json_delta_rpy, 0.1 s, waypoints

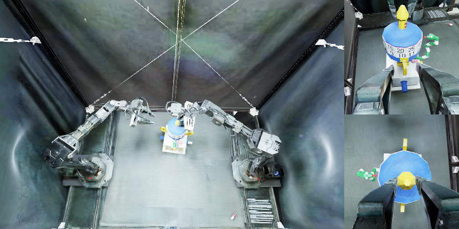R 192 -17 321, 3 50 -86, 100 -6 0, 26. L 218 120 308, -16 -90 -39, -99 16 3, 33. Camera -230 48 1236, 46 -3 -89, 0 -100 3

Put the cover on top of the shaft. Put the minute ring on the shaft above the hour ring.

{"right": {"position": {"x": -0.3, "y": 0.5, "z": -1.2}, "rotation": {"roll": -0.6, "pitch": 0.3, "yaw": 0.0}, "grip": 0.64}, "left": {"position": {"x": 0.1, "y": -0.1, "z": -0.1}, "rotation": {"roll": 0.1, "pitch": -0.2, "yaw": -0.1}, "grip": 0.52}}
